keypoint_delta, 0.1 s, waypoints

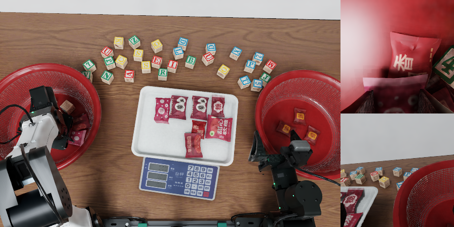R 305 727 215, -6 7 100, 99 9 6, 100. L -308 888 256, -17 98 14, 15 -11 98, 38. Camera 913, 4 94 35, 100 -4 0

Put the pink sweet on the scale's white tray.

R500500500496498500505500500 L502504496500503483504499508
